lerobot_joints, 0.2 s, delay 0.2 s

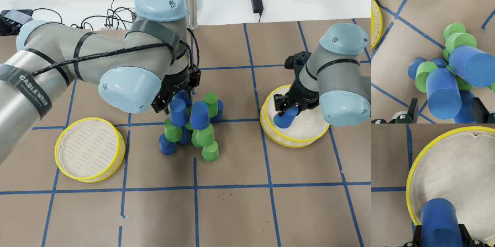R joints 83 -81 112 -122 -89 -8, 517 -303 129, -1 0 -100, 0 -100 0, 48. L joints -111 -103 -88 -79 90 -56, 493 38 260, 1 0 -100, 58 -82 0, 68. Camera 188 -5 813, 40 4 -91, -2 -100 -5
{"right_j1.pos": 82.8, "right_j2.pos": -80.5, "right_j3.pos": 112.0, "right_j4.pos": -121.9, "right_j5.pos": -89.5, "right_j6.pos": -7.9, "right_grip.pos": 53, "left_j1.pos": -110.9, "left_j2.pos": -102.9, "left_j3.pos": -88.2, "left_j4.pos": -78.5, "left_j5.pos": 89.9, "left_j6.pos": -56.1, "left_grip.pos": 76}

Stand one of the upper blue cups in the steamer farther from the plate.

{"right_j1.pos": 82.7, "right_j2.pos": -77.6, "right_j3.pos": 114.5, "right_j4.pos": -127.3, "right_j5.pos": -89.5, "right_j6.pos": -7.9, "right_grip.pos": 9, "left_j1.pos": -110.9, "left_j2.pos": -103.8, "left_j3.pos": -91.6, "left_j4.pos": -74.3, "left_j5.pos": 89.9, "left_j6.pos": -56.1, "left_grip.pos": 76}
